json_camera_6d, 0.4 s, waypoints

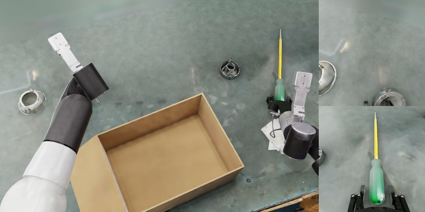R 392 -22 1059, 15 -45 88, 98 17 -8, 48. L -261 -63 1065, -35 -2 94, 77 -57 28, 34. Camera 967, 0 -44 -90
{"right": {"position": [0.392, -0.022, 1.059], "rotation": [0.111, -0.880, -0.463, 0.982, 0.167, -0.083], "gripper": 0.048}, "left": {"position": [-0.261, -0.063, 1.065], "rotation": [-0.525, -0.823, -0.216, 0.775, -0.568, 0.278], "gripper": 0.034}}

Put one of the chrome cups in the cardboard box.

{"right": {"position": [0.391, -0.025, 1.048], "rotation": [0.110, -0.880, -0.463, 0.983, 0.167, -0.083], "gripper": 0.048}, "left": {"position": [-0.260, -0.063, 1.065], "rotation": [-0.525, -0.824, -0.215, 0.775, -0.567, 0.278], "gripper": 0.000}}
